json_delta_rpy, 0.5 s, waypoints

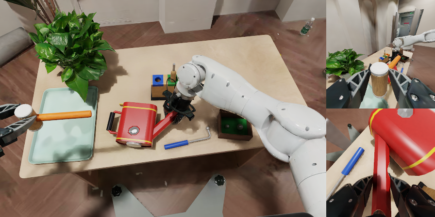R 469 -2 51, -17 29 -94, 79 62 5, 33. L 363 376 348, 59 -74 -32, -78 -63 0, 38. Camera 93 63 817, 48 -4 -88, -8 -100 0

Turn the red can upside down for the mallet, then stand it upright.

{"right": {"position": {"x": 1.2, "y": 2.7, "z": 2.8}, "rotation": {"roll": 0.4, "pitch": 0.0, "yaw": -0.1}, "grip": 0.00}, "left": {"position": {"x": 0.2, "y": -0.1, "z": 0.0}, "grip": 0.00}}
